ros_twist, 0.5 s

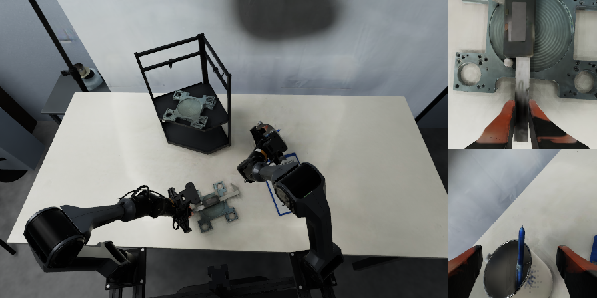R 446 -198 108, 82 -44 -36, -57 -61 -56, 84. L 179 108 19, 17 -32 -93, -90 -44 -1, 14. Camera -102 -38 920, 52 2 -86, 2 -100 -2

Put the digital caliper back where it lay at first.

right_twist: {linear: {x: 0.000, y: 0.000, z: 0.000}, angular: {x: 0.00, y: 0.00, z: 0.00}}
right_gripper: {position: 0.085}
left_twist: {linear: {x: 0.008, y: 0.083, z: 0.043}, angular: {x: 0.01, y: 0.01, z: 0.17}}
left_gripper: {position: 0.000}
